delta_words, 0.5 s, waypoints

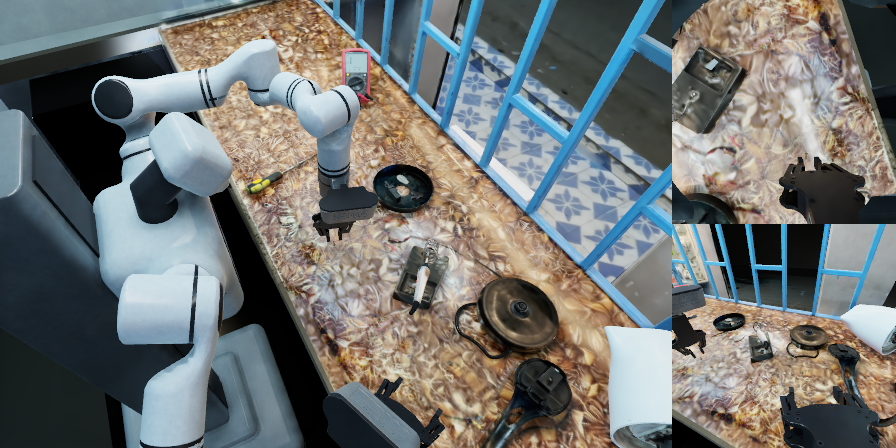R 112 616 149, 53 60 60, 76 -2 -65, 62. L -5 725 520, 0 100 0, -99 0 -15, 22. Camera 754, 0 80 60, 100 0 0

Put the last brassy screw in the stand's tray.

L down 17 near 6 tipaway 0 close 10
